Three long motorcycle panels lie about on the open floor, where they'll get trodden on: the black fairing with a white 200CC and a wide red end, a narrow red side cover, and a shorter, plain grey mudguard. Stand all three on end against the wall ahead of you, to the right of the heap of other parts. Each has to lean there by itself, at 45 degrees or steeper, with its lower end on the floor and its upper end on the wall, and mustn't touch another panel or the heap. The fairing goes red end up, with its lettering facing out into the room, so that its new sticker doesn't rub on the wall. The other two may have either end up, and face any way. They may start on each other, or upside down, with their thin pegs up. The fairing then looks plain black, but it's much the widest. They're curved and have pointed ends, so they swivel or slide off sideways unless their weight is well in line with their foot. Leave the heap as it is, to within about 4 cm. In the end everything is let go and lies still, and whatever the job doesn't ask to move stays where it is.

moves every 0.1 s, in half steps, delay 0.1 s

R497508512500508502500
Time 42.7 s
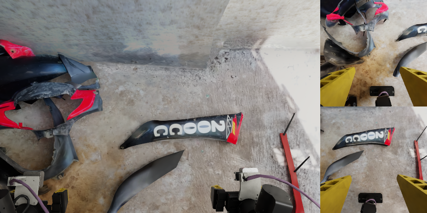C575 R566680236498589545600502502094 L430680233500589546600500500094

R492514523498518504500
R484526543497532506500
R476536558497542508500
R475542566499552508500
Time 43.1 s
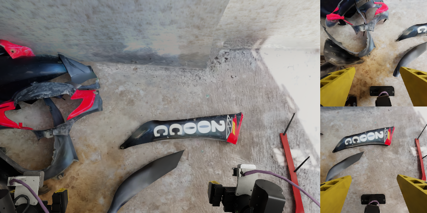C575 R564682239499590544600504495094 L430680233500589546600500500094

R475542570501560506500
R475540570505564507500
R473540570507564507500
R475544566508566505500
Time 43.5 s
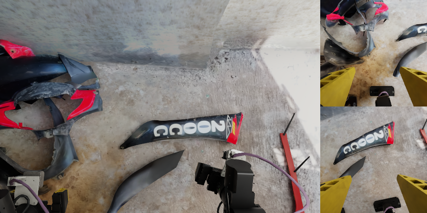C575 R558690249506591541596506472094 L430680233500589546600500500094

R475548566508566505500
R476552564508566503500
R476554562508566503500
R476552562510566501500
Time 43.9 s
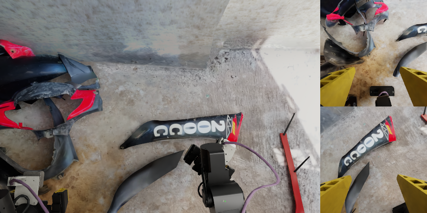C575 R552699258515591537584508446094 L430680233500589546600500500094

R476546562512564501500
R476538562514564501500
R476534560514564501500
R472536558514564501500
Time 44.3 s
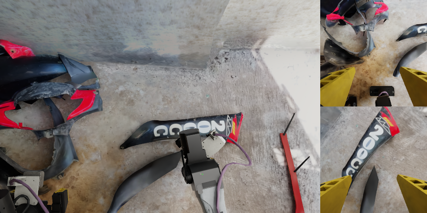C575 R546709268524592532565510425094 L430680233500589546600500500094

R471540551512562501500
R472544541510562501500
R472546535508562501500
R486530519504546496500
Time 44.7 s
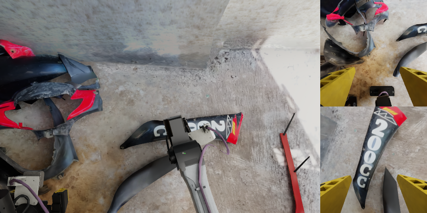C575 R540717278529591530541517410094 L430680233500589546600500500094

R491530511502540496500
R496530504503536494500
R495532510503534494500
R493532505501528494500
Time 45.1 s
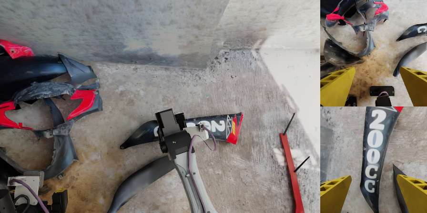C575 R536723283533590527520521404094 L430680233500589546600500500094

R500530502499522494500
R504522496499516492500
R508518497499512492500
R508518499499510490500
